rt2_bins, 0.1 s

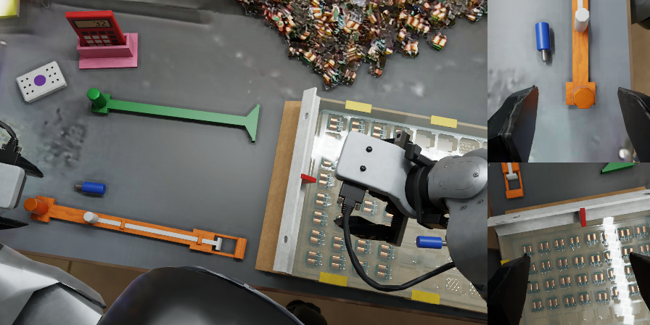R 254 -44 142, -8 49 -87, 99 15 -1, 78. L 63 316 66, 15 -48 -86, -96 -28 -1, 60. Camera 100 17 724, 20 11 -97, 47 -88 0

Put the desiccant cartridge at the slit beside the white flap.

0 128 128 128 128 128 128 0 130 129 130 129 129 130 58
